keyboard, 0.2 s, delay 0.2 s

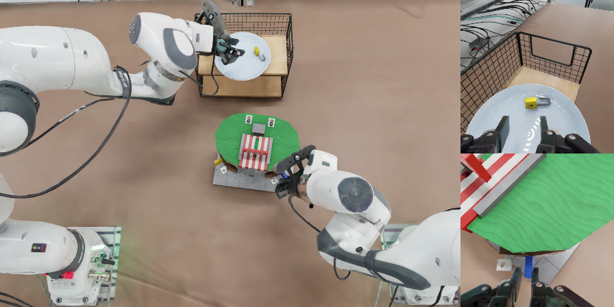R 141 946 235, -22 92 33, 86 2 52, 14. L -1 836 629, 69 64 33, 43 0 -90, 36. Camera 1065, -3 95 32, 100 3 0

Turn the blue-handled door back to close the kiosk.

R> a5 r1 s2 i1 e3 j1 L> x1
